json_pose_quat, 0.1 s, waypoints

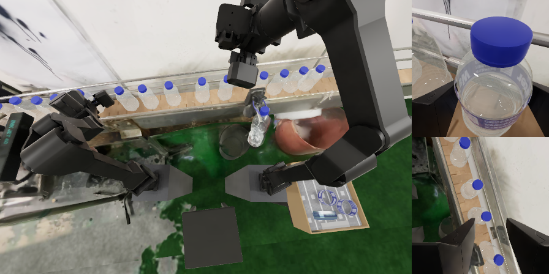R 305 -61 329, 42 33 -85, 91 -17 38, 32. L 329 511 67, 74 50 -46, 56 -83 0, 63. Camera -17 1 635, 31 2 -95, 1 -100 -2
{"right": {"position": [0.305, -0.061, 0.329], "rotation": [0.018, 0.712, 0.645, 0.277], "gripper": 0.032}, "left": {"position": [0.329, 0.511, 0.067], "rotation": [0.151, -0.817, -0.251, -0.497], "gripper": 0.063}}

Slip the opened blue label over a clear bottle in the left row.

{"right": {"rotation": [0.016, 0.712, 0.645, 0.277], "gripper": 0.034}, "left": {"position": [0.329, 0.511, 0.061], "rotation": [0.152, -0.816, -0.253, -0.497], "gripper": 0.059}}
